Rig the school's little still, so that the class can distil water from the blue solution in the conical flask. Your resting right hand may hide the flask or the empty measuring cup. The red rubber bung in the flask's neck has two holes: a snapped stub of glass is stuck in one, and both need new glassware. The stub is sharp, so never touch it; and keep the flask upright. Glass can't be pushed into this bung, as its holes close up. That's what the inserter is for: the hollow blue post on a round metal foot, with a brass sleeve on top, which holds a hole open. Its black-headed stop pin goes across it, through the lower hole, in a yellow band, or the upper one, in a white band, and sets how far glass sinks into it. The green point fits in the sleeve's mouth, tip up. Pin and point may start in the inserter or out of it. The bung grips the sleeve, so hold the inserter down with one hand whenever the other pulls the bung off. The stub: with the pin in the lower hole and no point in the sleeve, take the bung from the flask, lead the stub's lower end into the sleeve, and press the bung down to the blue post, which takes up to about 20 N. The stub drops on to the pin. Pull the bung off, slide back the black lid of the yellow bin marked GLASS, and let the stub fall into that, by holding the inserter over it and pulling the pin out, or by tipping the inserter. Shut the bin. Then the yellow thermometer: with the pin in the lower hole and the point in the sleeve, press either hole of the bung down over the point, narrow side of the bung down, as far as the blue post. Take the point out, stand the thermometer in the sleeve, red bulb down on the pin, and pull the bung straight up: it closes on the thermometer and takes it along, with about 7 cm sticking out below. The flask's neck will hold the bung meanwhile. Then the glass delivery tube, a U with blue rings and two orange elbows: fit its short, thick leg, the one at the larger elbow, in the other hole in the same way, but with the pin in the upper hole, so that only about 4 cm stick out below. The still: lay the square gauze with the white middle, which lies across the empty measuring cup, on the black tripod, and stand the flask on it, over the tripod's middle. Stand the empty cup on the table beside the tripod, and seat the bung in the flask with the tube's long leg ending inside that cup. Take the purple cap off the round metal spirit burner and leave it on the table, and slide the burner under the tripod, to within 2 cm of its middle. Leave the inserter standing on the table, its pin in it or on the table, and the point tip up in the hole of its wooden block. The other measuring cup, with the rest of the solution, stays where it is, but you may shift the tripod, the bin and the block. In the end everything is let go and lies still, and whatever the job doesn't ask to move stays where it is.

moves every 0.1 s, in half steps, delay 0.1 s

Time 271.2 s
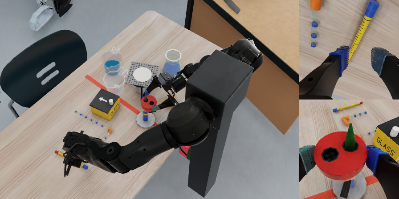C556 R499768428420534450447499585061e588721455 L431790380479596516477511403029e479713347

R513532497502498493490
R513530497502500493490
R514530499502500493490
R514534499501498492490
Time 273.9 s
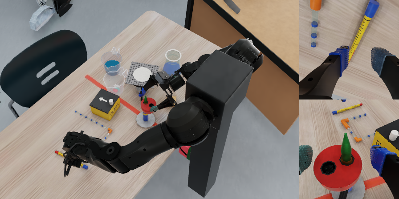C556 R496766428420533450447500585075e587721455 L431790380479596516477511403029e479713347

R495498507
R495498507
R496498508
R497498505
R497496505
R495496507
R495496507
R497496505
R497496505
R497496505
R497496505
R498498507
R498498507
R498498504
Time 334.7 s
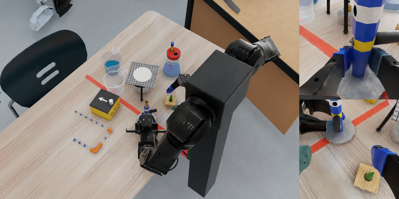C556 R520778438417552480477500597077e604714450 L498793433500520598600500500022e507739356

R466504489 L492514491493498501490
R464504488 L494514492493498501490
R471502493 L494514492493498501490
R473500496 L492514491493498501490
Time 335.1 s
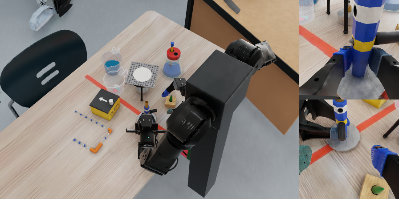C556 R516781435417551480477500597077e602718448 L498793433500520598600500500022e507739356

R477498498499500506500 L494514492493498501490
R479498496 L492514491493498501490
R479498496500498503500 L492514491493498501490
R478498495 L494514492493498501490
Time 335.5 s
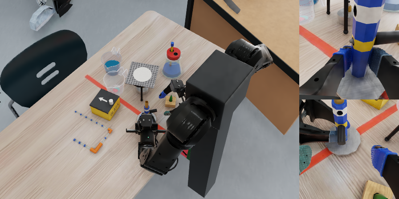C556 R513782434417552480476500597077e600720448 L498793433500520598600500500022e507739356

R482496497 L494514492493498501490
R487494497 L492514491493498501490
R490492500 L492514491493498501490
R491492502 L494514492493498501490
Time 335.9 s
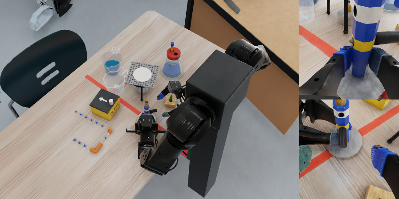C556 R512783434417552479476500597077e599721447 L498793433500520598600500500022e507739356

R490492500 L494514492493498501490
R493492501 L492514491493498501490
R493492501 L494514492493498501490
R494492499 L494514492493498501490
R494492499 L492514491493498501490
R494492499 L492514491493498501490
R494492499 L494514492493498501490
R496492501 L492514491493498501490
R496494501 L492514491493498501490
R496496501 L494514492493498501490
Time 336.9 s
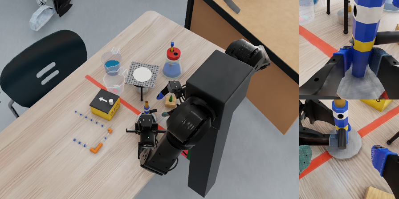C556 R511783434417551479476500597077e598721447 L498793433500520598600500500022e507739356

R496496501 L494514492493498501490
R496494501 L492514491493498501490
R496494501 L492514491493498501490
R496496501 L492514491493498501490
R496496501 L494514492493498501490
R496496501 L494514492493498501490
R496494501 L492514491493498501490
R496494501 L492514491493498501490
R497496503 L494514492493498501490
R497496503 L492514491493498501490
R496496501 L492514491493498501490
R496494501 L494514492493498501490
R496496501500500503460 L492514491493498501490
R496496501500500503460 L494514492493498501490
R486506499500498503464 L492514491493498501490
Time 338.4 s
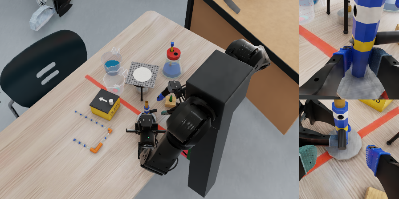C556 R511782434416551479476500597044e598722447 L498793433500520598600500500022e507739356

R481516495500496500483 L494514492493498501490
R479520494500496500494 L494514492493498501490
R483518495 L494514492493498501490
R492510499 L494514492493498501490
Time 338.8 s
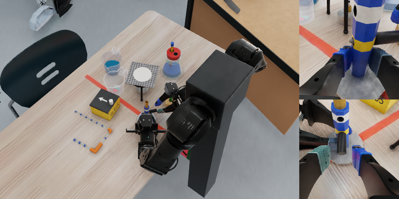C556 R508786433417551478474500597028e595724446 L498793433500520598600500500022e507739356

R490504498 L492514491493498501490
R489504496 L492514491493498501490
R486504496 L494514492493498501490
R485506497 L494514492493498501490
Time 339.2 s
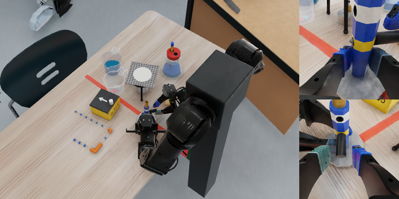C556 R506787433417550478474500597028e593726446 L498793433500520598600500500022e507739356

R485506497 L494514492493498501490
R490504498 L494514492493498501490
L492514491493498501490
L494514492493498501490
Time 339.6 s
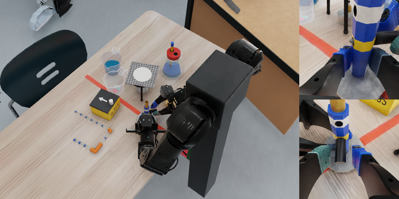C556 R504788432417550478474500597028e592727445 L498793433500520598600500500022e507739356

L494514492493498501490
L492514491493498501490
L492514491493498501490
L494514492493498501490
L494514492493498501490
L494514492493498501490
R500500500500500500495 L492514491493498501490
R500500500500498500495 L492514491493498501490
R500500500500500500493 L492514491493498501490
R501500502500500500493 L494514492493498501490
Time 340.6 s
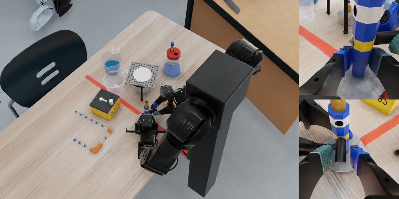C556 R504788432417550477473500596022e591727445 L498793433500520598600500500022e507739356

R500500500498500501493 L494514492493498501490
R500500500498500501493 L492514491493498501490
R500498500501500502493 L494514492493498501490
R500498500501500502494 L492514491493498501490
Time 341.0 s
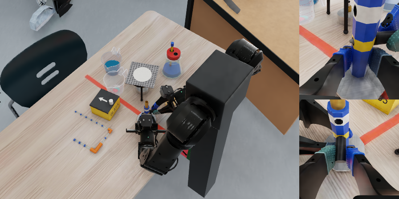C556 R504788432417551476473500596013e591727445 L498793433500520598600500500022e507739356

R498498501498502501495 L494514492493498501490
R498498501498502501495 L494514492493498501490
R498496501498502501495 L492514491493498501490
R500498500500500500506 L492514491493498501490
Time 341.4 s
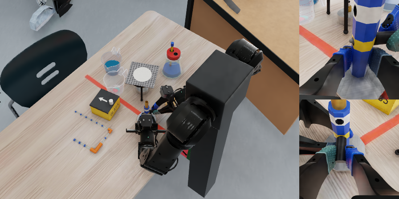C556 R504788432417551477473500596012e591727445 L498793433500520598600500500022e507739356

L494514492493498501490
R511498504 L494514492493498501490
R522498508 L494514492493498501490
R530496512 L494514492493498501490
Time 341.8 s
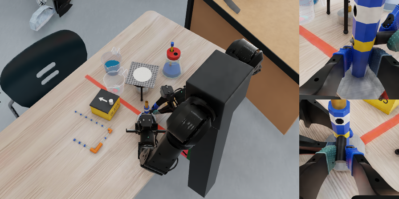C556 R505788432417551476472500596012e592727446 L498793433500520598600500500022e507739356

R531496513 L494514492493498501490
R530496512 L492514491493498501490
R529496510 L494514492493498501490
R536490509 L494514492493498501490
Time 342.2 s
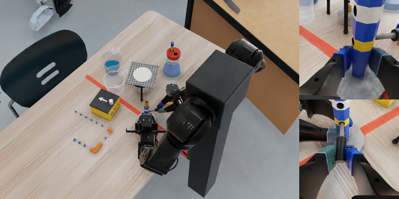C556 R511788434417551476472500596012e596723447 L498793433500520598600500500022e507739356

R542482510 L492514491493498501490
R526458510500504500500 L494514492493498501490
R505438509 L494514492493498501490
R488452502 L492514491493498501490
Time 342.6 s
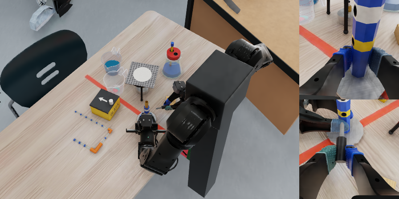C556 R516781435417551477473500596012e600719448 L498793433500520598600500500022e507739356

R486480499 L494514492493498501490
R487496497 L494514492493498501490
R482494497 L492514491493498501490
R480492498 L494514492493498501490
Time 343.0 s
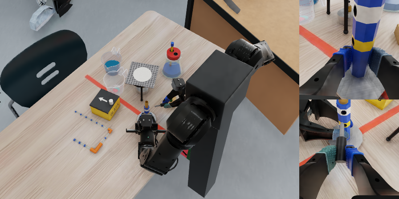C556 R515780435418552477473500596012e601718449 L498793433500520598600500500022e507739356

R487494500 L494514492493498501490
R493494501 L492514491493498501490
R495496504 L492514491493498501490
R497496503 L494514492493498501490
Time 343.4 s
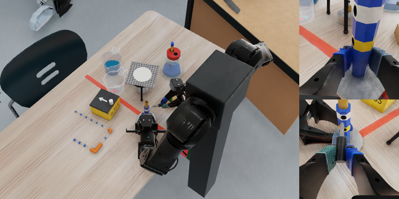C556 R513779434417551477473500596012e600718449 L498793433500520598600500500022e507739356

R497496503 L494514492493498501490
R497496503 L492514491493498501490
R497496503 L492514491493498501490
R497496503 L494514492493498501490
R497496503 L494514492493498501490
R497496503 L492514491493498501490
R498496501 L492514491493498501490
L494514492493498501490
L494514492493498501490
L492514491493498501490
L492514491493498501490
L492514491493498501490
L494514492493498501490
L494514492493498501490
L494514492493498501490
L494514492493498501490
L494514492493498501490
L492514491493498501490
L492514491493498501490
L494514492493498501490
L494514492493498501490
L494514492493498501490
L494514492493498501490
L492514491493498501490
L494514492493498501490
R513502503502500496500 L494514492493498501490
R522502505502500490500 L494514492493498501490
R525504505503498487500 L492514491493498501490
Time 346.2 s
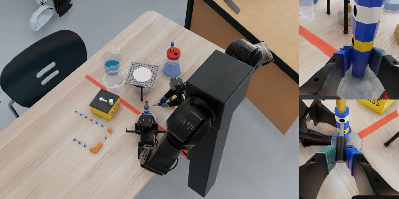C556 R514779435418553478474500596012e601717449 L498793433500520598600500500022e507739356

R517502502502498493500 L492514491493498501490
R503502497 L494514492493498501490
R495502494 L492514491493498501490
R489502493 L494514492493498501490
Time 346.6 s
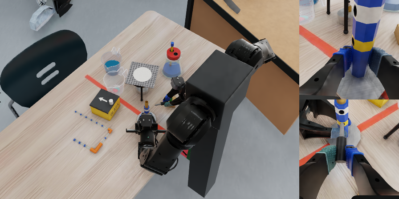C556 R516779436420556478473499596012e601716450 L498793433500520598600500500022e507739356

R484500493 L492514491493498501490
R483498495 L494514492493498501490
R490500498 L494514492493498501490
R496502498 L492514491493498501490
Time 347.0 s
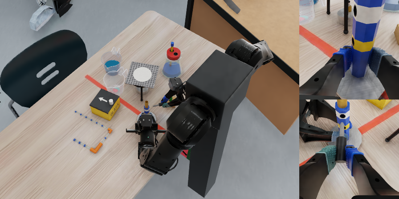C556 R514779435420556478473500596012e600717450 L498793433500520598600500500022e507739356

L494514492493498501490
L494514492493498501490
L494514492493498501490
L492514491493498501490
L492514491493498501490
L494514492493498501490
L492514491493498501490
R497504497 L494514492493498501490
R494506492 L494514492493498501490
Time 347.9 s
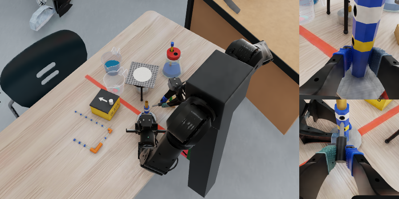C556 R513779435420556478473500596012e600718450 L498793433500520598600500500022e507739356

R488504492 L494514492493498501490
R488502494 L494514492493498501490
R492500496 L492514491493498501490
R491502495 L492514491493498501490
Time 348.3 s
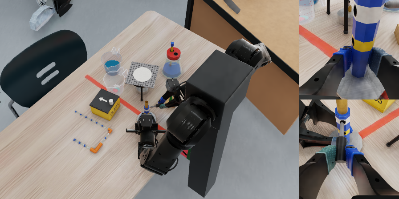C556 R511779434420556478473500596012e598720449 L498793433500520598600500500022e507739356

R488502494 L494514492493498501490
R491500495 L494514492493498501490
R491500495 L494514492493498501490
R487500493 L494514492493498501490
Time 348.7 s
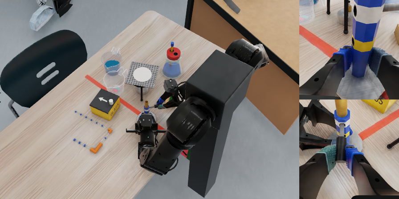C556 R509780433420556478473500596012e597721449 L498793433500520598600500500022e507739356

R487498493 L494514492493498501490
R488500494 L494514492493498501490
R487500493 L494514492493498501490
R489500493 L494514492493498501490
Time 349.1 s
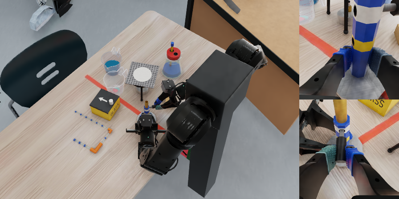C556 R506780432420556478473500596012e596722448 L498793433500520598600500500022e507739356

R489500493 L494514492493498501490
R487500493 L494514492493498501490
R489500493 L492514491493498501490
R496500495 L494514492493498501490
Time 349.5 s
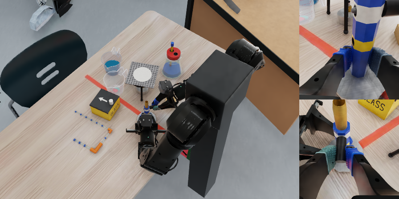C556 R504780432420556478473500596012e594724448 L498793433500520598600500500022e507739356

L494514492493498501490
L494514492493498501490
L492514491493498501490
L494514492493498501490
L494514492493498501490
L494514492493498501490
L494514492493498501490
R499500498498500501517 L494514492493498501490
R499500498498500501517 L494514492493498501490
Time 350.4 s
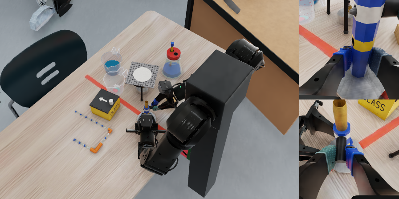C556 R504780431420556478473500596018e594724448 L498793433500520598600500500022e507739356

R503502500500500500511 L492514491493498501490
R504502502 L494514492493498501490
R533498509500502500500 L494514492493498501490
R562496516500506503500 L494514492493498501490
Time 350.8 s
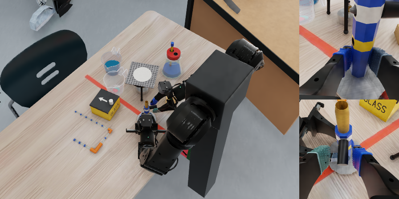C556 R504779431419554477473500596029e596723448 L498793433500520598600500500022e507739356

R580502523500508503500 L492514491493498501490
R576510521499510506500 L494514492493498501490
R573518520500514510500 L494514492493498501490
R578528519499516508500 L494514492493498501490
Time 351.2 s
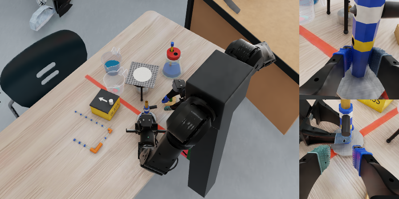C556 R518780434414547482479500598029e603717448 L498793433500520598600500500022e507739356

R554524516501510502500 L494514492493498501490
R545524530503510503500 L492514491493498501490
R544524544500514510500 L494514492493498501490
R552536545499514506500 L494514492493498501490
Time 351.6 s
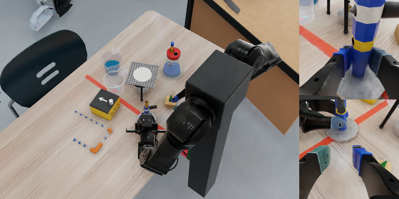C556 R528784439410542489487499599029e605717445 L498793433500520598600500500022e507739356

R530528543499512506500 L494514492493498501490
R514522543499510506500 L494514492493498501490
R506516539501510504500 L494514492493498501490
R502510537501508504500 L494514492493498501490
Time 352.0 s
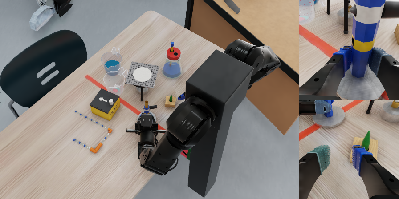C556 R532789445408538494494500600029e605719444 L498793433500520598600500500022e507739356

R501508530501506504500 L494514492493498501490
R503506529501506502500 L492514491493498501490
R502506524 L494514492493498501490
R500504523501504504500 L494514492493498501490
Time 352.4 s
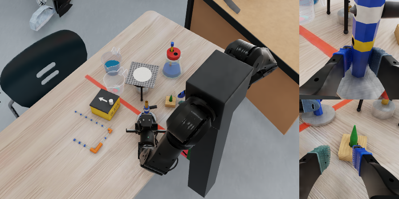C556 R532790449407537496496500600029e603721443 L498793433500520598600500500022e507739356

R500504523501506504500 L494514492493498501490
R503506523 L494514492493498501490
R502502519 L492514491493498501490
R501498514 L492514491493498501490
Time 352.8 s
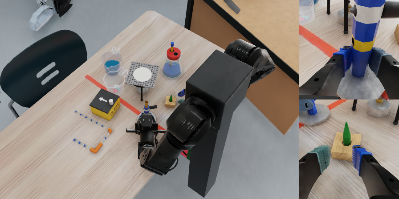C556 R532791451406535498498500600029e602722443 L498793433500520598600500500022e507739356

R501498507 L494514492493498501490
R501496507 L494514492493498501490
R501498507 L494514492493498501490
R502498509 L494514492493498501490
R501498507 L494514492493498501490
R501498507 L492514491493498501490
R501496507 L494514492493498501490
R502498509 L494514492493498501490
R502498509 L494514492493498501490
R502498509 L494514492493498501490
R502498509 L494514492493498501490
R502498509 L494514492493498501490
R501498507 L494514492493498501490
R501498507 L494514492493498501490
R501498507 L494514492493498501490
R501498507 L494514492493498501490
R502498506 L494514492493498501490
R502498506 L494514492493498501490
R502498506 L494514492493498501490
R502498506 L494514492493498501490
R502498506 L494514492493498501490
R502498506 L494514492493498501490
R501498504 L494514492493498501490
R501498504 L494514492493498501490
R503500503 L492514491493498501490
R503500503 L494514492493498501490
R486506501 L494514492493498501490
R473512499 L494514492493498501490
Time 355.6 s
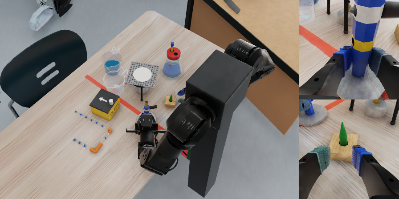C556 R531791452406535498498500600029e601723443 L498793433500520598600500500022e507739356

R469514497 L492514491493498501490
R479514496 L494514492493498501490
R489510499 L494514492493498501490
R490510498 L494514492493498501490
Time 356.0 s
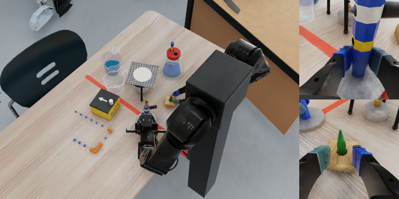C556 R526793452406534500499500600029e598726442 L498793433500520598600500500022e507739356

R489510496 L494514492493498501490
R487510497 L494514492493498501490
R487510497 L494514492493498501490
R489510499 L494514492493498501490
